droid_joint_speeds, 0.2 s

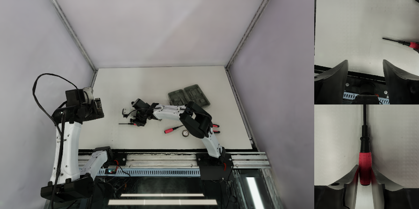R joints 59 124 87 -18 -19 -23, 226 154 19, 1 62 -78, 100 -3 -1, 21. L joints 11 53 62 -66 -2 -1, 196 345 208, 55 12 -82, 21 -98 0, 60. Camera -120 2 851, 51 2 -86, 0 -100 -3

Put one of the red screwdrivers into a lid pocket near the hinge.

[-0.01, -0.02, 0.05, -0.14, 0.00, -0.01, 1.00, 0.00, 0.00, 0.00, 0.00, 0.00, 0.00, 0.32]
